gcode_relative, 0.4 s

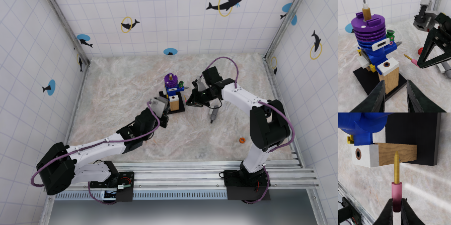R 335 -57 126, 11 68 -73, 14 -73 -67, 9. L 276 49 200, 84 -46 -30, -48 -88 0, 23. Camera -174 2 945, 49 4 -87, 0 -100 -4

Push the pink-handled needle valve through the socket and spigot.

T1 G91 G1 X21.2 Y5.5 Z3.8 A0.2 B-0.6 C-0.4 S1.5
T2 G91 G1 X-0.4 Y0.0 Z-1.0 A0.2 B0.3 C-0.1 S21.9
